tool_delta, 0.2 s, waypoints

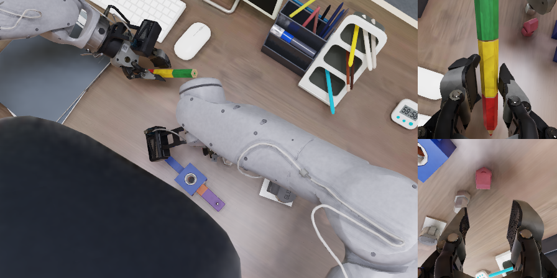R -10 857 162, -2 100 3, -19 -3 98, 48. L -105 827 300, 78 55 -30, -36 0 -93, 20. Camera 967, 0 98 18, 100 0 0

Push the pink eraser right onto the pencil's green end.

R499497518499501499501 L500499499500498501480
